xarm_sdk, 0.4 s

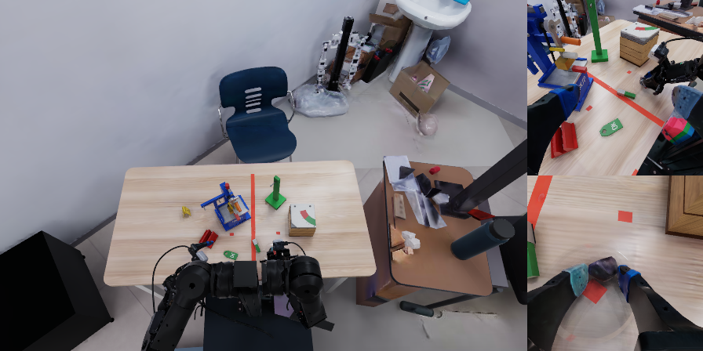R 220 -100 15, 74 10 -67, 12 -99 -1, 29. L 145 123 232, 62 -75 -24, -77 -63 -4, 94. Camera -178 -35 1368, 50 -1 -87, -3 -100 0
right.set_servo_cartesian([220.3, -99.7, 15.0, -179.1, -48.2, 6.4])
right.set_gripper_position(261)
left.set_servo_cartesian([145.2, 123.1, 232.3, -171.5, -76.2, -58.9])
left.set_gripper_position(850)

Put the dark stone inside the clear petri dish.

right.set_servo_cartesian([231.0, -117.0, 15.0, -180.4, -48.0, 6.7])
right.set_gripper_position(0)
left.set_servo_cartesian([145.2, 123.1, 232.1, -171.4, -76.1, -59.0])
